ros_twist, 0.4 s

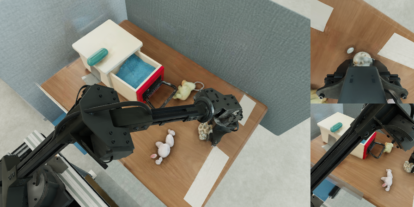R 404 -197 20, 1 0 -100, -85 -53 -1, 39. Camera 157 -216 560, 33 31 -89, 69 -72 1

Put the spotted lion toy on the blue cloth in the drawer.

twist: {linear: {x: -0.009, y: 0.057, z: 0.137}, angular: {x: 0.00, y: 0.00, z: 0.00}}
gripper: {position: 0.000}
